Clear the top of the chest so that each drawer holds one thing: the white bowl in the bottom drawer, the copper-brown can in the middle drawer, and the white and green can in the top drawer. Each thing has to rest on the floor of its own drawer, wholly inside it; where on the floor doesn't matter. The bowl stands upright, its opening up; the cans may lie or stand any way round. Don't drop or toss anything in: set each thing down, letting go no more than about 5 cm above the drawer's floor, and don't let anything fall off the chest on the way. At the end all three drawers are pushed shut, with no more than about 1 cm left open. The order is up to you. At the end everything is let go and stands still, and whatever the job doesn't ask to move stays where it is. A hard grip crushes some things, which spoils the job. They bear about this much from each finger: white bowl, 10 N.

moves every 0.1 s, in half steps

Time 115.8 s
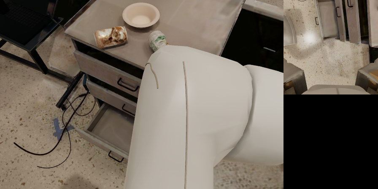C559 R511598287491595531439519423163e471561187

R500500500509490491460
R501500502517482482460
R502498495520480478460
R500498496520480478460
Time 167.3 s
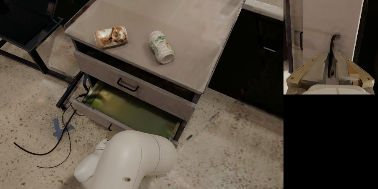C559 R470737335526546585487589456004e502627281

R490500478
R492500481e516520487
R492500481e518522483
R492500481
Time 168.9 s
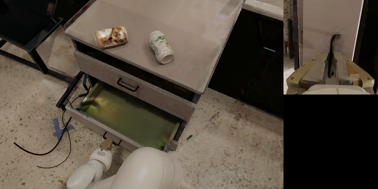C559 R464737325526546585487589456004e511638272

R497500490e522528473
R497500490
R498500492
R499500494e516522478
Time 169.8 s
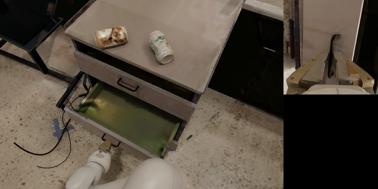C559 R464737323526546585487589456009e515643266

R499496494500502500540
R495494491500500500540e515520474
R495494491500498500540e521524466
R496490488501500502540
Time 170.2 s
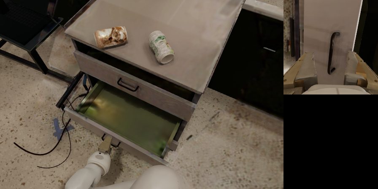C559 R463735321527546585487589456070e518646262

R492480486501500502538
R491476482498498501521e516504462
R492474486498498501508e518506454
R493478483
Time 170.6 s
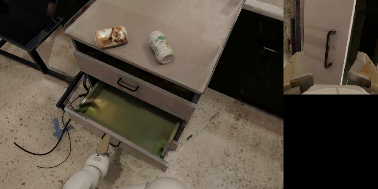C559 R462731317526547584487588455099e520645255

R492476484
R492474484
R492474486499498498500e514508458
R496484493e514512463
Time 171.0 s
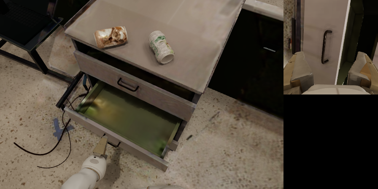C559 R461727314526547584488588454099e521645251

R501498497
hold
R496500500
R496498502
R496498502
hold
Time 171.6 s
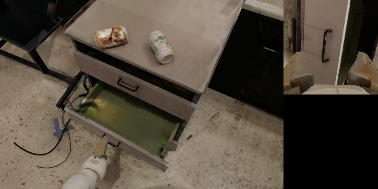C559 R461727314525548584488588454099e522645249

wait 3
R504498503e501496497
R512490510495502496500e499480489
R526478518489502492500e498456479
R535462527488502490500e496432466
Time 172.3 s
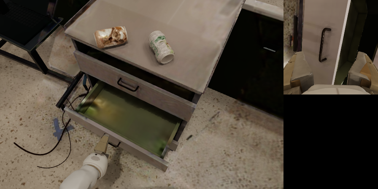C559 R463725316527552581491585448099e522639246

R548444531486504487500e493414456
R546430532483504489500e485400447
R544414531482502492500e477390435
R537400528483500493500e468384427
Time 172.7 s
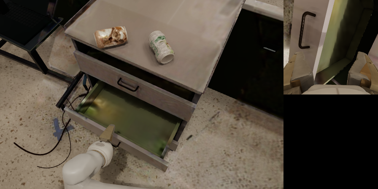C559 R471712322531562572496576436099e518620235

R527388522485500497500e459382422
R511378517487498500500e448382419
R496372514490496503500e439388419
R481370510494494506500e433396420
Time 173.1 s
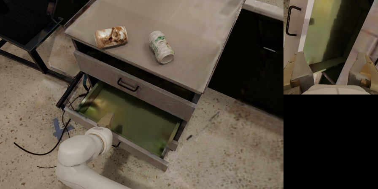C559 R471689324526571565497568427099e508598219

R470374507498492505500e428408425
R460380506501490506500e428420432
R456394503501492506500e433434443
R461412503502494504500e440448455
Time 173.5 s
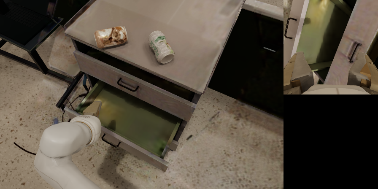C559 R462667324517573566498567426099e495583207

R465434503502494504500e454462468
R479460502e471478479
R494482501e488490490
R498494501
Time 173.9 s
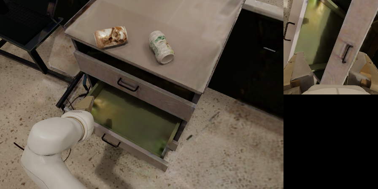C559 R458660325515573567499567426099e489578203

R500498500
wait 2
R500496504e500500500
R507486517499498498500e505502509
R514472535e510504524
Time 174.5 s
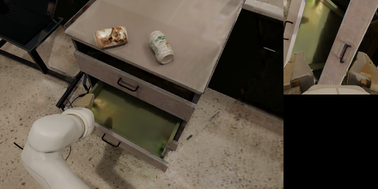C559 R459658327515573567501567426099e490578205

R521460552498502496500e514508540
R525452564495502496500e518508554
R526446574494498497500e519510565
R533442582491498496500e518512572
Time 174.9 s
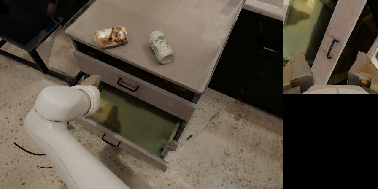C559 R466647341518575563503564423099e493580215

R534440586489498497500e515514583
R528440587487496498500e510514590
R527442585485496497500e503514596
R522446584483492498500e496514599
